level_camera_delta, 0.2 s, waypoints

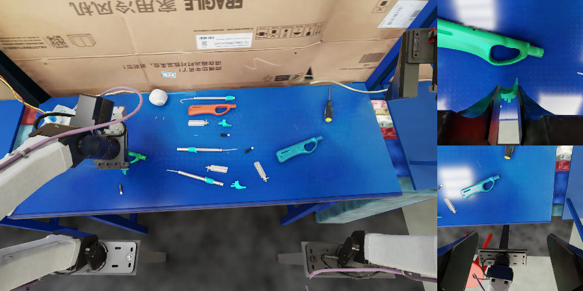R 348 382 271, 0 88 48, 100 0 -1, 87. L -268 652 236, 3 95 32, 100 -3 2, 20. Camera 702, -1 91 41, 100 1 0

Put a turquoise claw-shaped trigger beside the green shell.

R500500500 L494536482480499504480
